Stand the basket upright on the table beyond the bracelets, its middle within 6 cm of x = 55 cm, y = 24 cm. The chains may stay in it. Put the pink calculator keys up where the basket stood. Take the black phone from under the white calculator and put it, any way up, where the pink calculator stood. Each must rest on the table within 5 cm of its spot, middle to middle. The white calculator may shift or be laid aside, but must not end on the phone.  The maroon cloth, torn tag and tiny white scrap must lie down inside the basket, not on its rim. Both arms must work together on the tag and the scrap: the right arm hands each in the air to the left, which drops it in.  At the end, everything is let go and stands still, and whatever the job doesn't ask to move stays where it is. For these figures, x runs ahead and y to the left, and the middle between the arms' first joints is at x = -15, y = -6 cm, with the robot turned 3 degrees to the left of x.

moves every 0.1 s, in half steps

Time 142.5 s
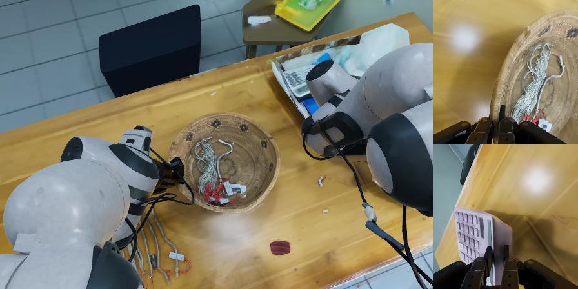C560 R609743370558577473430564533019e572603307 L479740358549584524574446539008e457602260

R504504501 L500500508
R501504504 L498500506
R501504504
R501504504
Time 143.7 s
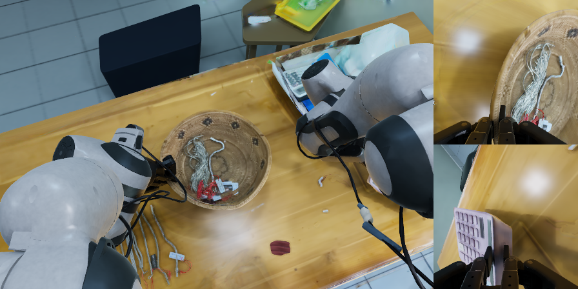C560 R603743368556577468434564539019e570604307 L471740360547584526574447541008e455603261

R335490457498552501490 L342498512501492496492
R325490458498556501490 L331498515502492494492
R325494486498558499490 L333498515502494494492
R329500514496558501490 L339500517502494494492
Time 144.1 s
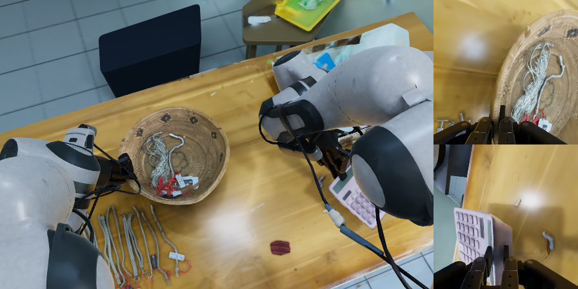C560 R578741362545577455447563556019e566606307 L444740361546584529571446545008e447604262

R333506544496560501490 L344500518501494496492
R331512563496560501490 L346502521501494496492
R333518571496560501490 L346504521502496494492
R332520575493560502490 L343504522502496494492
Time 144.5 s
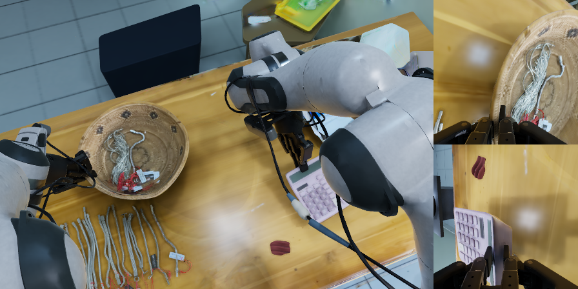C560 R554741369530578445466563570019e559615314 L419739363544584532569446548008e439608265

R329520577493560502490 L341504522502494494492
R327518578493560504490 L339506523502494494492
R324516579494560505490 L340506526502494494492
R322514579494560505490 L340506528502496494492
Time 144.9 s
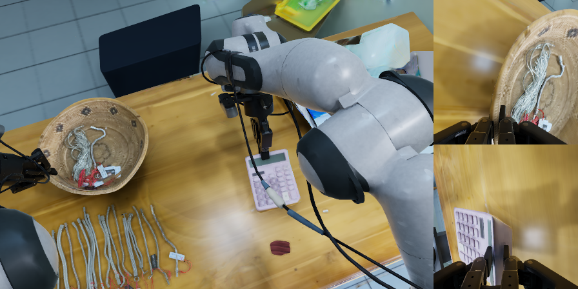C560 R530742378513578439489563577019e555629324 L393739365543584535566445551008e429614268

R337518573494554507490 L365518525502496494492
R349520566494550507490 L391528524500498494492
R396538548494534507490 L440548520
R434552533494522507490 L478562518
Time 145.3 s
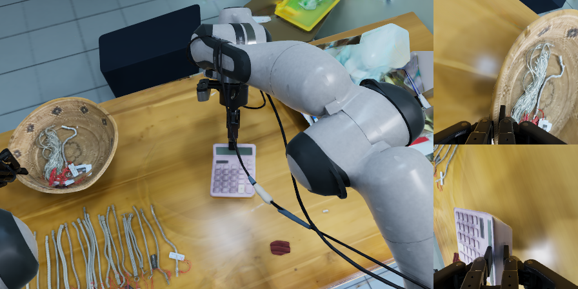C560 R511746386499578438506562578019e554641330 L375743366542583536564445553008e421622272

R466552517492512506490 L501562517
R476544510493508508490 L510554515
R481530507493506508490 L510540515
R479518506495504509490 L506530514506500495492
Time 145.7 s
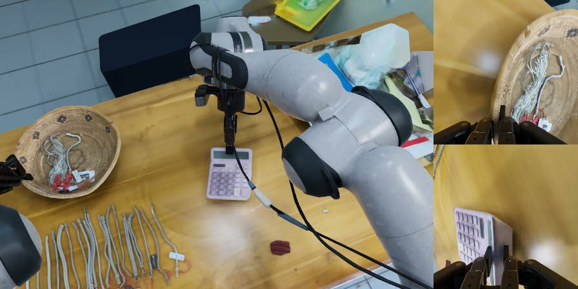C560 R510754387499578437508563577019e554649333 L376751366543584533565446554008e419628275

R479512506495504509490 L504522514506500495492
R479510506495504509490 L502518513507498496492
R480506504495506509490 L502512515507498496492
R482502503495506509490 L502506515507498496492
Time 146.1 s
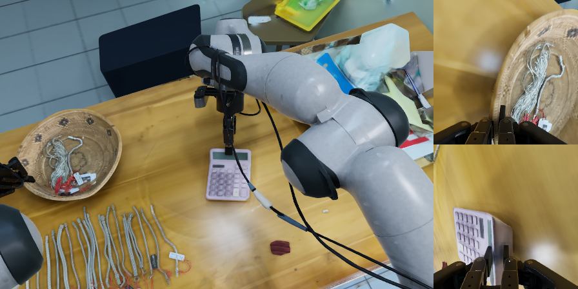C560 R509756388499578437508563577019e554651333 L376754366543584532565446554008e418630276

R483498501495506509526 L504502516507498496537
R483496501495506509526 L504500516507498496537
R483496501495506509526 L504500514507498496536
R483498501495504509516 L505504510507498496526
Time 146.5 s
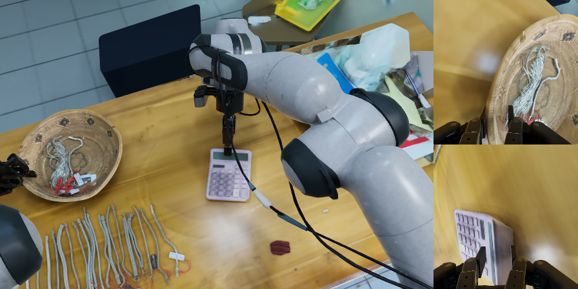C560 R508755388497577437508563577041e554651334 L376753368544583534564445553033e418630276

R487498500496504507507 L505508504505498497517
R493500502496502505500 L502510499502500499507
R496502501 L501512496
R498504499 L501510496
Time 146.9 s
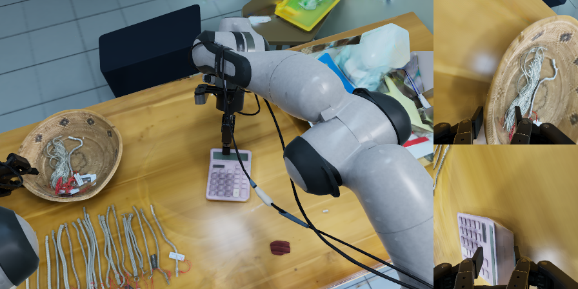C560 R507755388494576435507565576044e555652335 L376753368545582535563443552045e417631275

L502506499
hold
hold
hold
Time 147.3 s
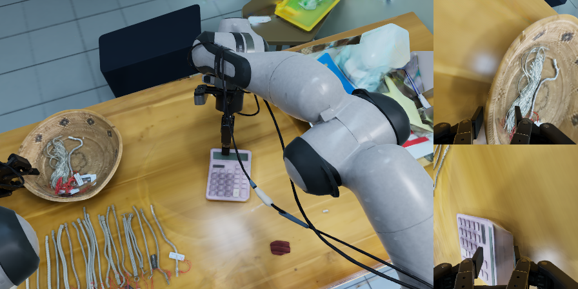C560 R507755388494576435507565576044e555653335 L376754368545582535564443552045e417631275

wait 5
R502486501 L494486492
R501472502 L487472488
R502440509 L473442473
R504410514 L459414461
R525398528505498497500 L494400448
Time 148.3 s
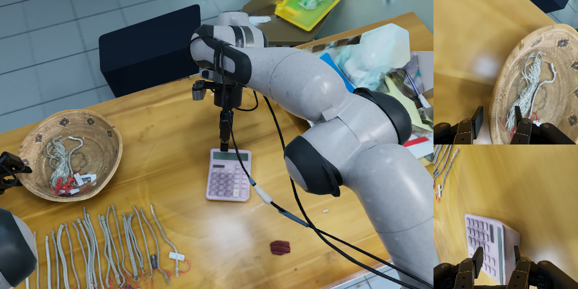C560 R506749389494576435506565576044e556651335 L372748368543582537564443552045e417628274

R546398543509496498500 L534398441
R586418563516490496534 L578412442495502496500
R617440578520484497534 L606428444495504496500
R636456588523478499531 L600448452494502498500
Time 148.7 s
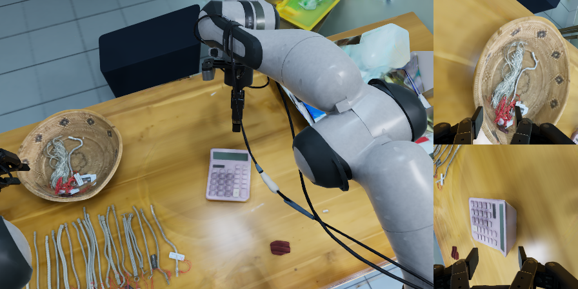C560 R517737398499581441504559581062e559645335 L379737363544581538563442551045e422617268

R642464590523476499521 L578464461494502500500
R640468592525474499511 L546478470
R637470593527474500500 L522486475
R635476592527472500500 L506490481
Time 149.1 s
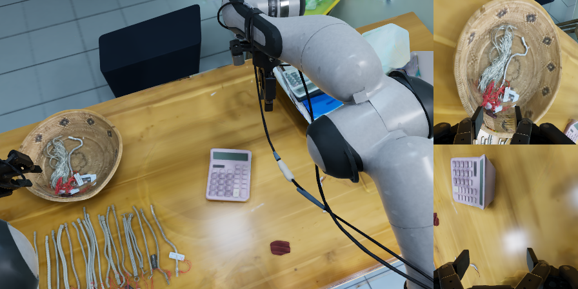C560 R538733413506587452496549587078e565642336 L387734360545582537564442551045e426612264

R636480590527472500500 L500492485
R636486588527472500500 L499492489
R639490587527474500500 L498492491
R640492585527474500500 L498492491
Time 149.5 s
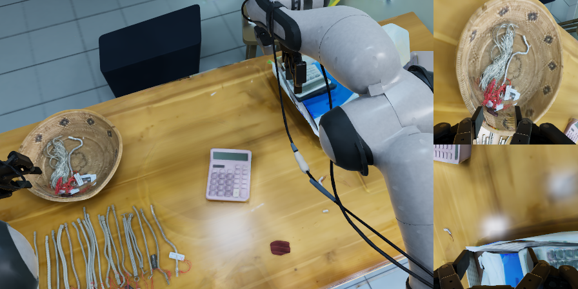C560 R558731428513593465486536592078e570640338 L387734359544582536564443551045e426611264

R640492583527472500500 L500492494
R635496580525474499500 L501496496
R629502578523474499500
R603520566515480498500
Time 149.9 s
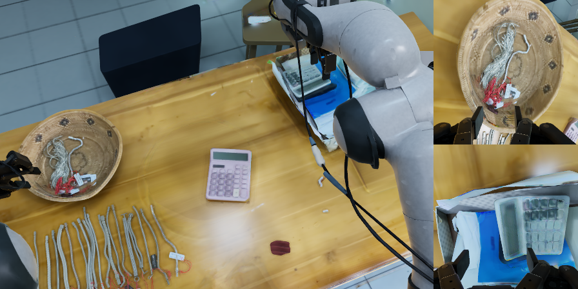C560 R578731441517596478476525594078e576639339 L387733358544583535564444552045e427610263

R582536555510486501500
R552540543506490500500
R534540539504490499500
R516528532504492499500
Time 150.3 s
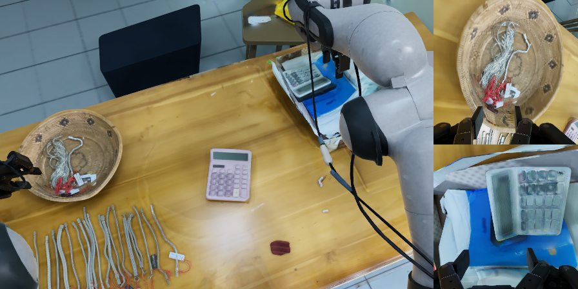C560 R586735445518596480474524594078e579642341 L387733358544583535564444552045e427610263

R505516526504492499500
R501508523504494501500
R503502520504494501500
R504502516504494501500
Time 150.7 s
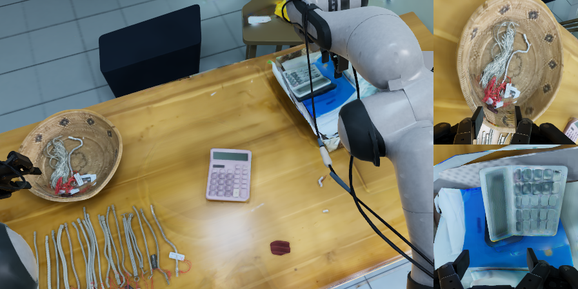C560 R586737446518597481473523594078e579644342 L387733358544583535564444552045e427610263

R507502512502494501500
R505504510
R503504509
R502504507
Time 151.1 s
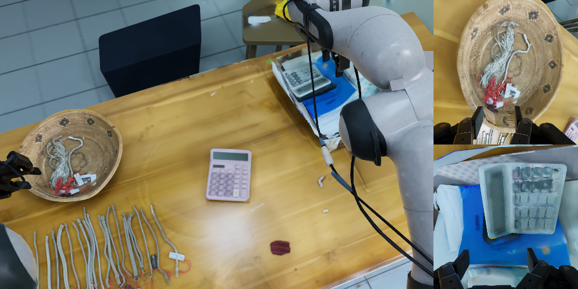C560 R587737447518597482471523593078e580645342 L387733358544582535564443552045e427610263

R501502504
hold
hold
hold
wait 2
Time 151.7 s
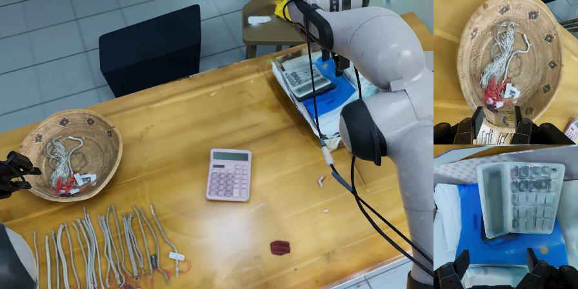C560 R587737448518597482471522593078e580645343 L387733358544582535564443552045e427610263

R499510496 L516502501499502502521
R500522494 L534504500499504504521
R500536492 L562506495498510508518
R501544488 L586506490495512511509
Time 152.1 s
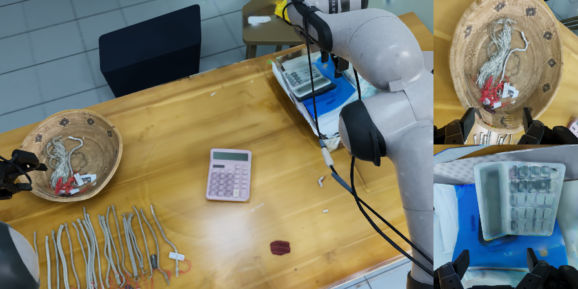C560 R587740448518597483470522593078e580646343 L391734359544583534566445551066e428610263

R503546484 L598504485494514513500
R505542483 L606498481494514515500
R505538483 L607494477494514515500
R507532483 L604494474494512515500
